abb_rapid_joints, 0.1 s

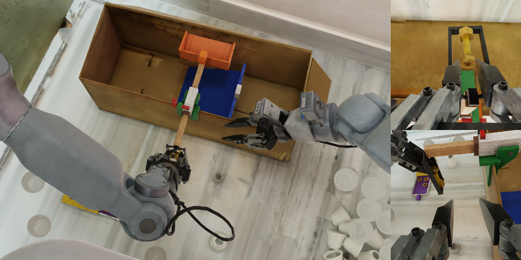R joints 10 57 -92 70 64 15 -44, 423 8 229, -16 80 -57, 99 9 -14, 31. L joints -2 -56 95 -118 75 29 76, 349 105 201, 57 4 -82, -7 100 0, 18. Camera 110 -14 1211, 29 9 -95, 30 -95 0
T_ROB_R: MoveAbsJ [10.5,57.1,-92.2,70.1,64.0,14.7,-43.9], vmax, fine, tool0;
T_ROB_R: g_MoveTo 31.0;
T_ROB_L: MoveAbsJ [-1.9,-55.5,95.4,-117.8,74.9,29.0,75.9], vmax, fine, tool0;
T_ROB_L: g_MoveTo 17.8;

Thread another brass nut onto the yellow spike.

T_ROB_R: g_MoveTo 31.9;
T_ROB_L: MoveAbsJ [-1.7,-55.5,95.4,-117.4,74.9,29.0,75.4], vmax, fine, tool0;
T_ROB_L: g_MoveTo 3.3;
